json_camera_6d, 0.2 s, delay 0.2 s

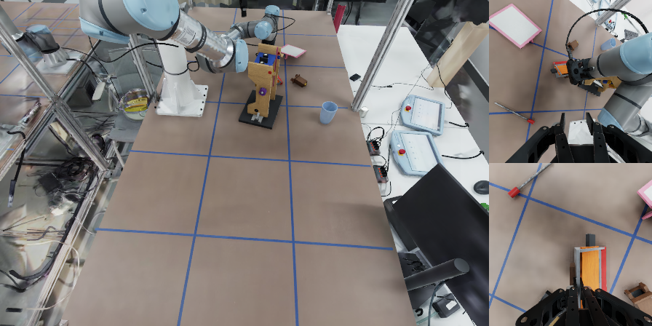R 124 -586 1520, -6 59 81, 95 -22 23, 7. L -3 -816 1389, 6 88 47, 11 46 -88, 47. Camera 1008, 0 -58 -82
{"right": {"position": [0.124, -0.586, 1.520], "rotation": [-0.312, -0.779, 0.543, 0.948, -0.222, 0.227], "gripper": 0.007}, "left": {"position": [-0.003, -0.816, 1.389], "rotation": [0.992, -0.105, 0.074, 0.114, 0.458, -0.881], "gripper": 0.047}}

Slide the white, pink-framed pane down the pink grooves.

{"right": {"position": [0.125, -0.592, 1.510], "rotation": [-0.312, -0.779, 0.543, 0.949, -0.222, 0.226], "gripper": 0.000}, "left": {"position": [-0.003, -0.816, 1.389], "rotation": [0.992, -0.105, 0.074, 0.114, 0.458, -0.881], "gripper": 0.047}}
